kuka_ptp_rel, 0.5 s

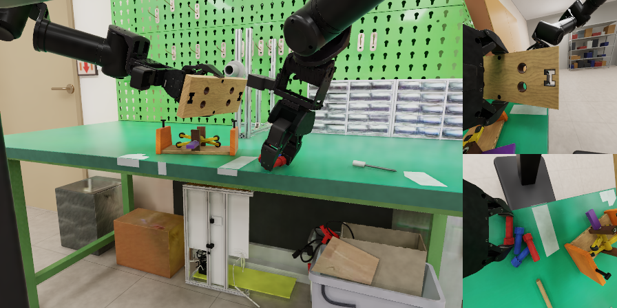R joints -48 -60 81 -106 -30 44 32, 399 -236 12, 10 33 -94, 96 -28 0, 68. L joints -51 35 -78 -82 -46 -35 2, 435 -70 161, 9 -94 -33, 6 34 -94, 96. Camera -280 -426 172, 90 40 -19, 41 -91 0

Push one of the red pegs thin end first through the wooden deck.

R: PTP_REL {A1 1.63, A2 -3.73, A3 -6.87, A4 -3.71, A5 -12.72, A6 7.81, A7 -10.27}
R: GRIP(26.8)
L: GRIP(54.4)
